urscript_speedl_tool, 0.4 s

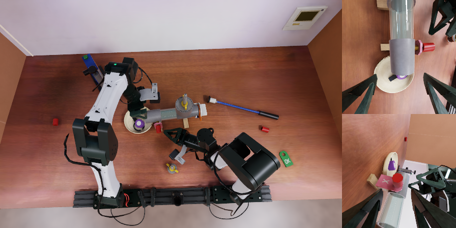R -22 814 216, -90 23 37, -26 -96 -4, 48. L -126 774 314, 29 94 -17, 13 -22 -97, 84. Camera 903, -1 94 35, 100 1 0

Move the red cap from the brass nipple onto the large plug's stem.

speedl(in_tool([0.000, 0.000, 0.000, 0.00, 0.00, 0.00]), a=5) # right
rq_move(121) # right
speedl(in_tool([0.000, -0.001, -0.001, 0.01, 0.00, 0.00]), a=5) # left
rq_move(20) # left
